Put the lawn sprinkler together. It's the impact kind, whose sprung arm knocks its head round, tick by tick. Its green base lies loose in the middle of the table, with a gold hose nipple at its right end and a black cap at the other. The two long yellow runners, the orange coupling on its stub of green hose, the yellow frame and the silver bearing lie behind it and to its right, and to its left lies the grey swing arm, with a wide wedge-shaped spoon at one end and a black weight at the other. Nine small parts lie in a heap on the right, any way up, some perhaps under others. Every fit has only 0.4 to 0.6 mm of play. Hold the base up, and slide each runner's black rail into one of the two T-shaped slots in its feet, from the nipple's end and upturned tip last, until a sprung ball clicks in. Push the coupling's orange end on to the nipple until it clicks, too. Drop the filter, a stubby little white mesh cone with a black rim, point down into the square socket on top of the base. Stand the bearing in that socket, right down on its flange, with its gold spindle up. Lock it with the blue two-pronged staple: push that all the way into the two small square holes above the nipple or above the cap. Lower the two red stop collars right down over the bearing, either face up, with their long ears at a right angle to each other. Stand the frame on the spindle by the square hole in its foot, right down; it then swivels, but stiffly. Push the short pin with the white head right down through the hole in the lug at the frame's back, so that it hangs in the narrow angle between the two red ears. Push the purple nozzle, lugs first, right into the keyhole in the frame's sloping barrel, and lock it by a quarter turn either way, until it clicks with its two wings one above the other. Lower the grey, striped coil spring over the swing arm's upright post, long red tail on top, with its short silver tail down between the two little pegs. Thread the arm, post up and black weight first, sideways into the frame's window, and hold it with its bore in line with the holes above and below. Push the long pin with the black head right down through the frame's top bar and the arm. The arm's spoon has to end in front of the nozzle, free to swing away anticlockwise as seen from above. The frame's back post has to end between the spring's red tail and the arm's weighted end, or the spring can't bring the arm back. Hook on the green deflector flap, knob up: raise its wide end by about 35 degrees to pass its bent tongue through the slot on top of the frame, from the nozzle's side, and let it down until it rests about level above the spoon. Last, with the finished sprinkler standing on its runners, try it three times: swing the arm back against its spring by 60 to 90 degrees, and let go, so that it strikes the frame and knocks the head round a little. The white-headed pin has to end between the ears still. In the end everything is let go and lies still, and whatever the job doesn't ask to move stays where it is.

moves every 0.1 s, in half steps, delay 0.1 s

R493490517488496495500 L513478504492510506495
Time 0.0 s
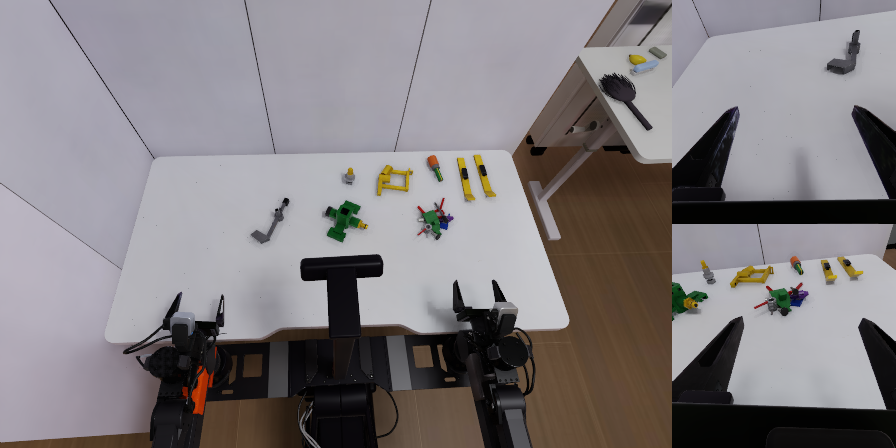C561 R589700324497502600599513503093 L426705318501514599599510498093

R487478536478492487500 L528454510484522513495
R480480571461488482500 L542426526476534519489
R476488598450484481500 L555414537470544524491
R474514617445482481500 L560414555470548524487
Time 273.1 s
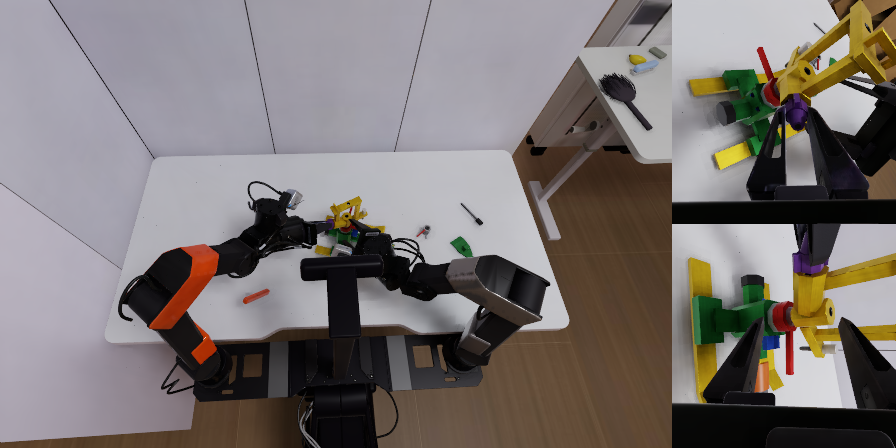C561 R513699358452538579525420554060 L503696361580541544560444443017

L498496505549524525490
L498496505547524525490
L497498504547524525490
L497498504538520521490
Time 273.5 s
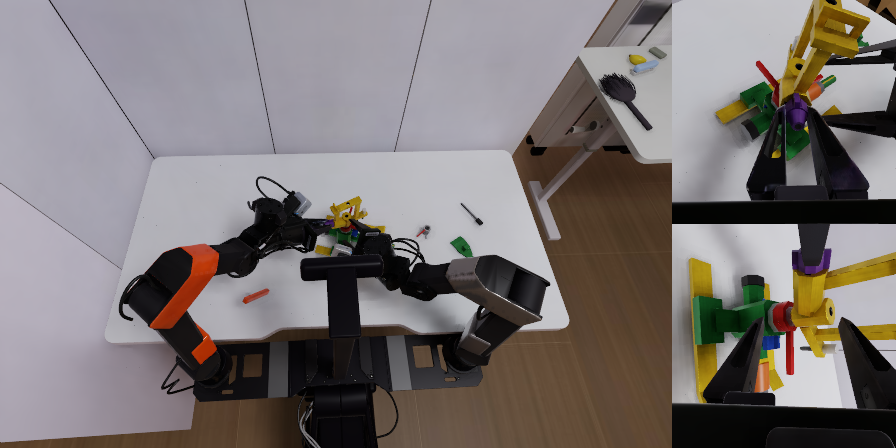C561 R513699358452538579525420554060 L503696361580541544554480419017

L497498504531516516490
L497498504515508508490
L497498504
L497498504
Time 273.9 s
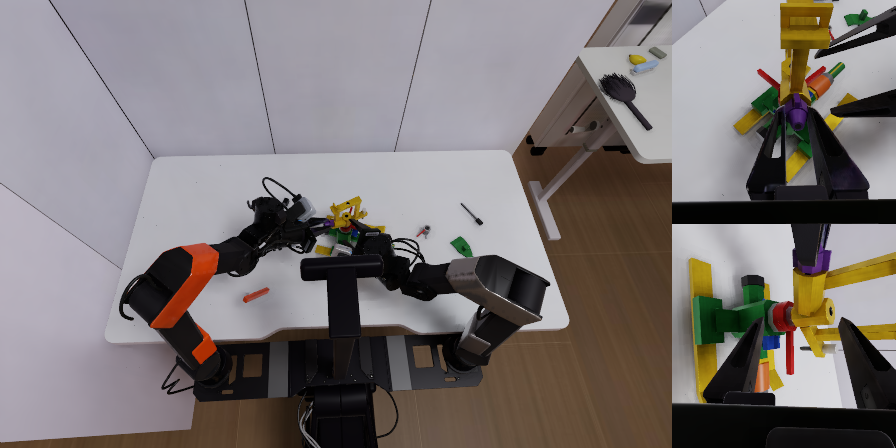C561 R513699358452538579525420554060 L503696361581541543547499412017

L497498504
L497498504
L498498501
L498498501
hold
R514502497493510504493 L498498501502500499514
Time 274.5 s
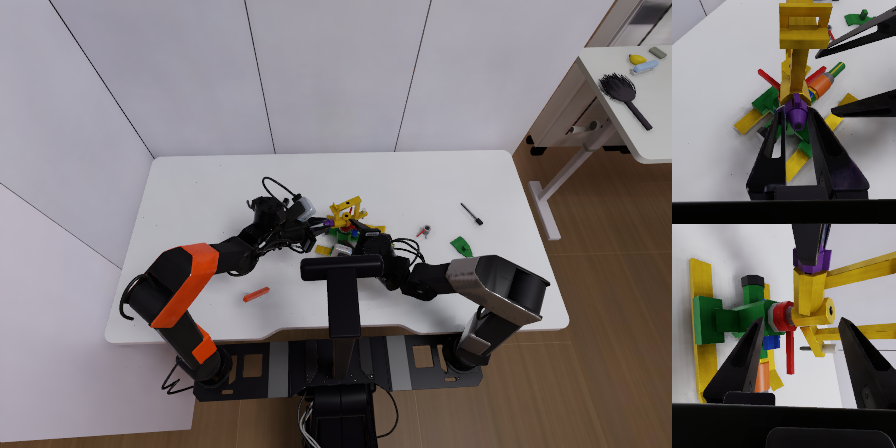C561 R513699358452538579525420554060 L503696361581541543547498412017

R529506494485518510493 L500496500502500499512
R548506489479530515481 L500498500500500500509
R562506484476536519484
R563508495479540520487 L489490492
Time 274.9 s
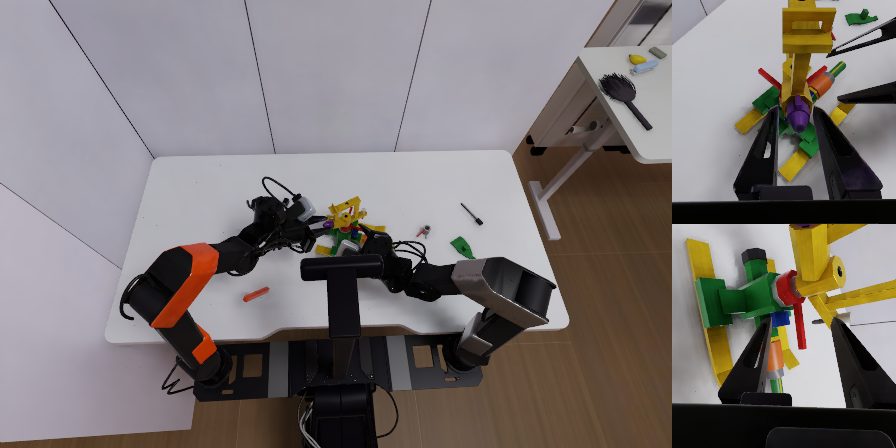C561 R521703357463546581540430559044 L503696361581541543547499412028

R561510509480544522495 L478486487
R557520523481548521500 L460484484500496500500
R555526533485550519500 L451488483498494501500
R553528533489552517500 L438520502494480505500
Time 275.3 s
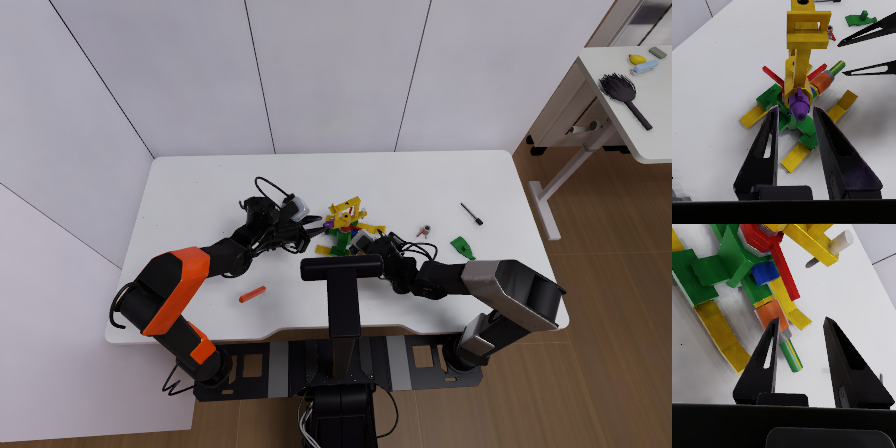C561 R532706358481553582568446551035 L498693360580541544549499413028

R556532530488552515500 L432546526490466507500
R557530527490552516500 L424570532484458508500
R559526528493554517500 L422574531484456508500
R559524524497554517500 L416574525485456510500
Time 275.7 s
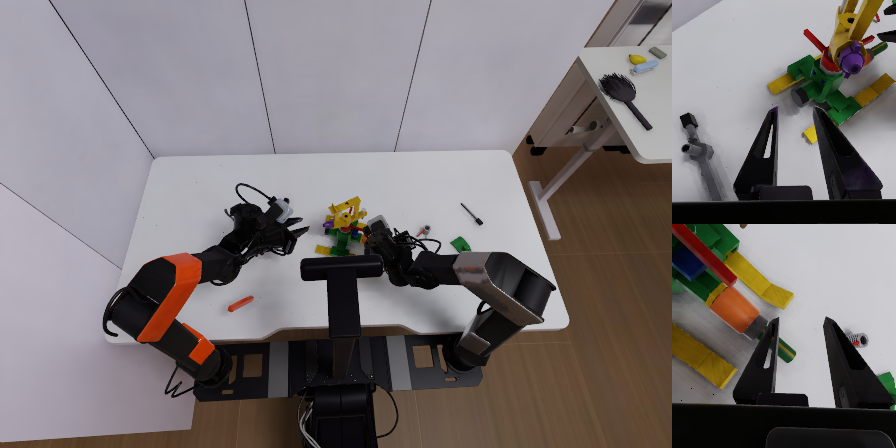C561 R543711363503558581588461525035 L485701364567547558567496426028

R561524523499554516500 L413570520485456510500
R561522518503552514500 L410566513486454507496
R563518517505554513500 L409564506488454506500
R564516515506554512500 L423554499490464507500
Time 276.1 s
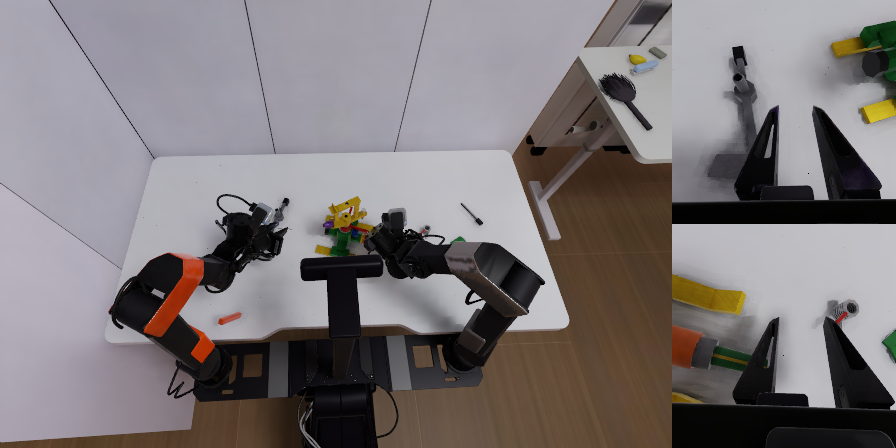C561 R555715366525560576596473489035 L468714368543556571587495451026

R563514513508554512500 L439544495492472506500
R562514511513552512500 L467522497495484503500
R558512508514552511500 L487510497496494500500
R535518507518550509500
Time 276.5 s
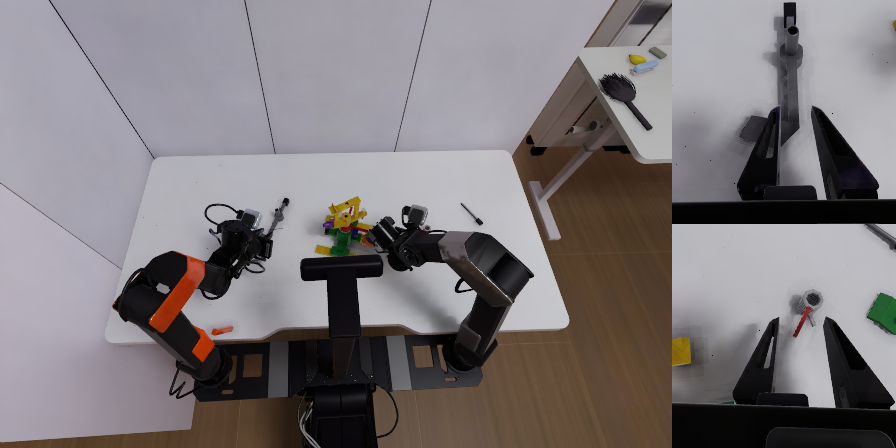C561 R567718367546558568587486453035 L458720368530560574594497465025

R509522509522548507500
R489526510517536503500
R483526511513526500500
R486518507508512498500
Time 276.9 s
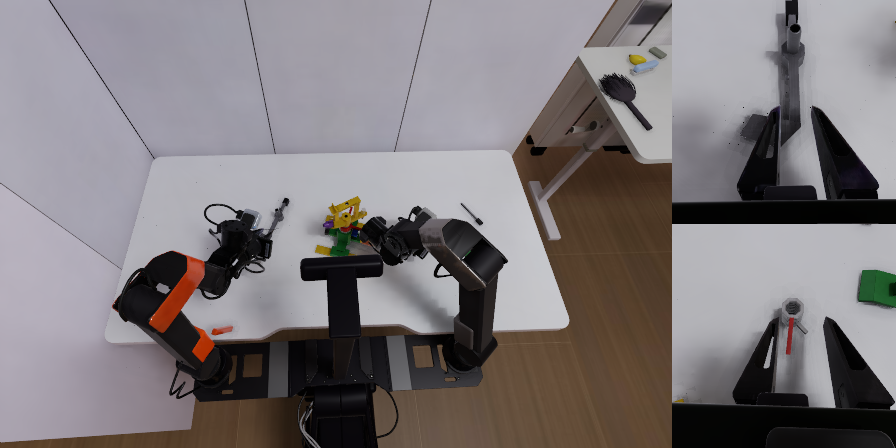C561 R571720368562552559568501427035 L458720368529560574594496466025

R491510505
R496504502
hold
hold
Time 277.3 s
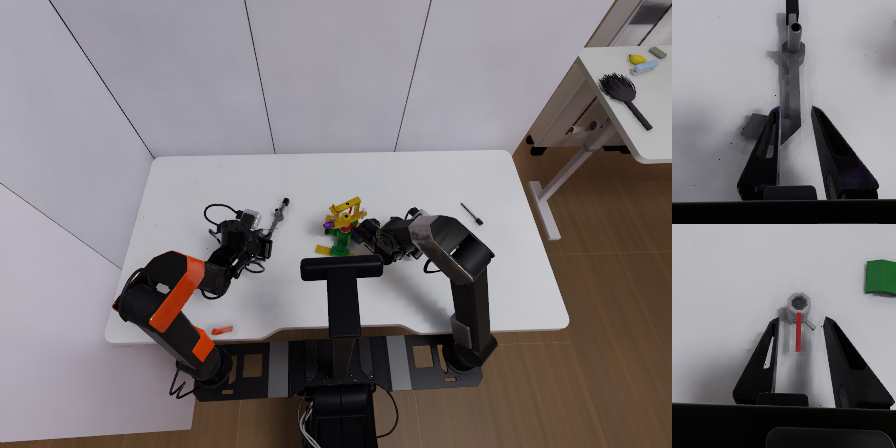C561 R570722369565550558565503424035 L458720368529560574594496466025

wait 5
R511508508498496496500 L505510506
R522516516495494496500 L511522512
R531520518 L515528521502502499500
R538520517497502499500 L515528526
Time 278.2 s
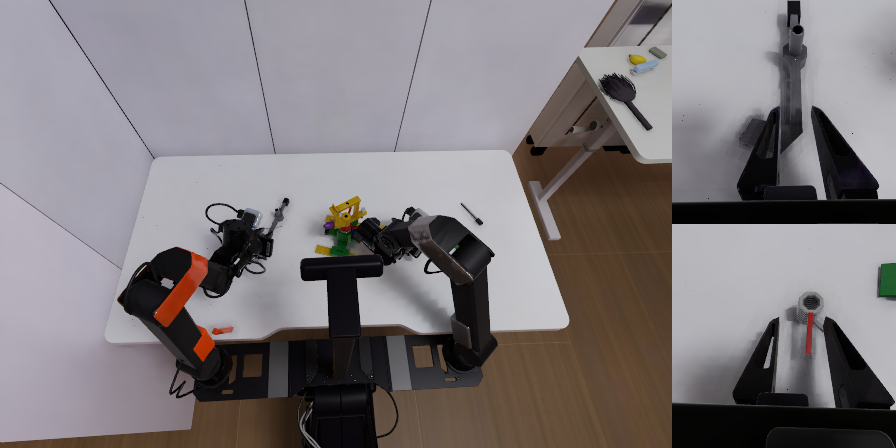C561 R570724371563549560569501428035 L459722370529560575594496467025

R531516511 L511524521
R523510506 L508516516
R514506502 L506506508
R511502499 L504502503
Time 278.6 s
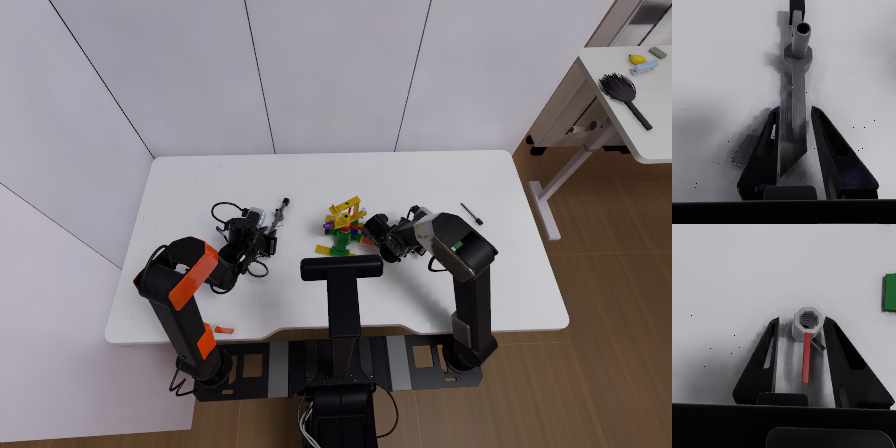C561 R574726374564549560569499428035 L460726374529560575594496467025

R504500500
R504500500
R504500500501500502465 L505498502500502500475
R504500500501500502465 L505498502500502500475
